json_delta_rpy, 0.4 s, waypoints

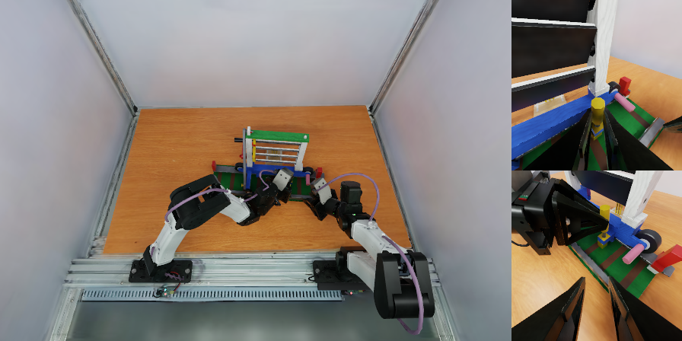R 245 -207 63, 59 57 -58, 69 -73 -1, 31. L 322 -136 80, 76 -61 -22, -62 -78 1, 14. Camera -173 -9 944, 52 0 -85, 0 -100 0

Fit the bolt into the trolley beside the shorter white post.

{"right": {"position": {"x": 0.0, "y": 0.0, "z": 0.1}, "rotation": {"roll": -0.1, "pitch": 0.0, "yaw": 0.1}}, "left": {"position": {"x": -2.4, "y": -0.7, "z": -8.5}, "rotation": {"roll": 1.8, "pitch": 1.6, "yaw": -4.9}, "grip": 0.00}}
